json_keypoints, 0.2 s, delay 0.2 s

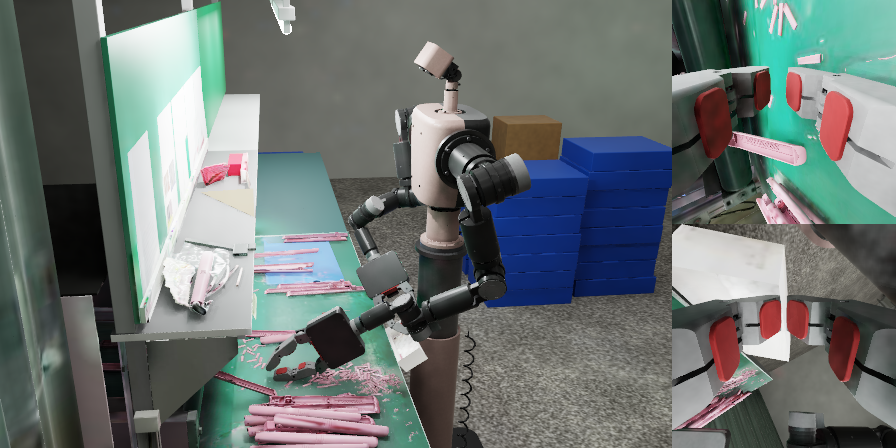R 108 88 15, -33 69 -65, -87 4 48, 9. L 542 273 23, 86 -9 -51, -49 13 -86, 23. Camera 533 1834 1027, -10 -93 -34, -99 11 0
{"right": {"points": [147.3, 5.6, 93.3, 120.4, 87.3, 8.4, 95.0, 88.4, 22.5]}, "left": {"points": [439.6, 283.1, 83.8, 531.9, 275.4, 4.4, 553.1, 269.7, 41.3]}}

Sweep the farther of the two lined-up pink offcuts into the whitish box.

{"right": {"points": [147.1, 5.7, 93.5, 120.0, 87.4, 8.7, 94.9, 88.5, 22.6]}, "left": {"points": [440.2, 282.8, 78.9, 533.2, 274.9, 0.5, 553.7, 268.8, 36.9]}}
